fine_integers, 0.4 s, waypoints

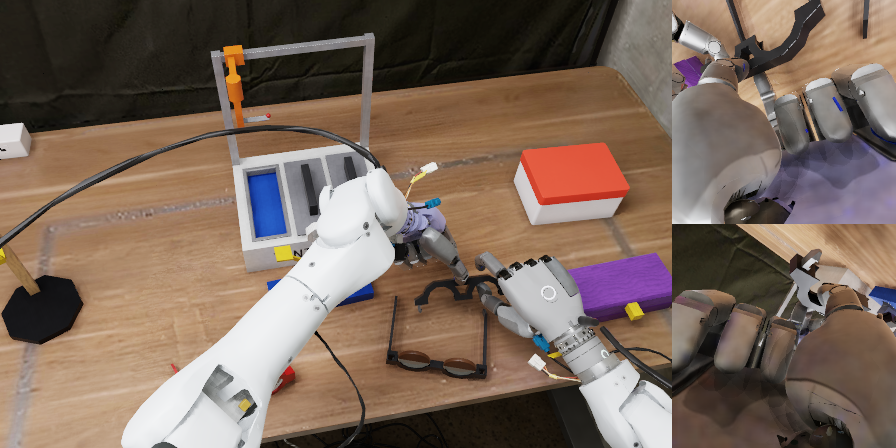R 485 -232 88, 75 13 -64, -65 8 -75, 18, tips -60 -147 228, -56 -171 229, -30 -142 132, -9 -144 128, 10 -152 121. L 488 -203 86, -64 -33 -70, 76 -11 -64, 8, tips -50 164 211, -51 182 214, -25 158 120, -4 160 116, 15 165 107. Camera 37 98 885, 59 -13 -79, -22 -98 0
48509,-23219,8839,-16472,16785,-6255,1782,-6006,-14653,22841,-5643,-17131,22850,-3010,-14199,13197,-935,-14450,12834,981,-15163,12059,48823,-20250,8568,-18852,-19189,10823,804,-5019,16360,21095,-5080,18199,21360,-2450,15764,11976,-359,15963,11605,1541,16543,10741

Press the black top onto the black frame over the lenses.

45940,-23376,10852,-16465,16743,-6203,2103,-5981,-14699,22823,-5629,-17096,22837,-3010,-14200,13197,-935,-14449,12835,981,-15163,12059,49081,-19859,8582,-19922,-19386,9796,0,-5018,16357,21095,-5077,18196,21358,-2452,15767,11972,-360,15965,11602,1540,16546,10738
